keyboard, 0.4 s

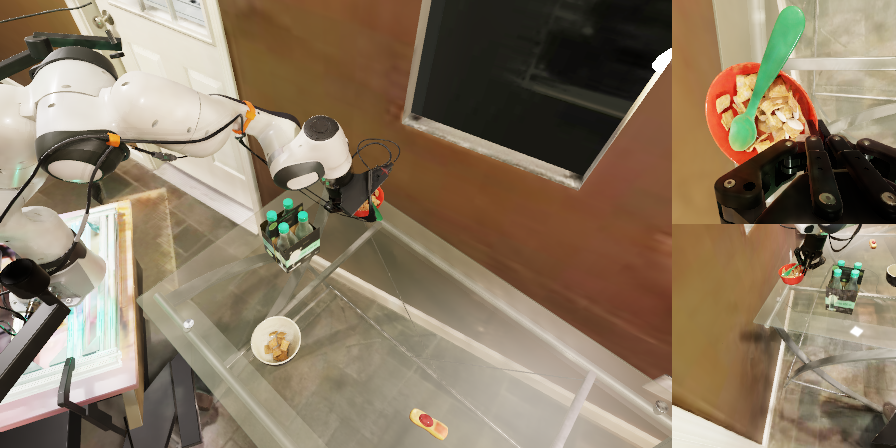R 41 850 723, 21 95 21, -67 30 -68, 4. Camera 949, 1 79 61, 100 -1 0

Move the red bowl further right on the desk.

> s2 x4
